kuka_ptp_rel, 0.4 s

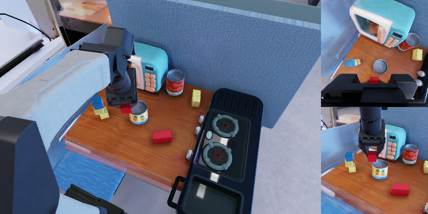R joints 11 84 66 -43 -7 -15, 317 71 120, 45 21 -87, 46 -89 2, 26. Camera 11 -168 592, 57 24 -79, 39 -92 0

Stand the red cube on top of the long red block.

PTP_REL {A1 -11.05, A2 1.17, A3 -2.82, A4 0.25, A5 -5.02, A6 -9.74}
GRIP(15.3)
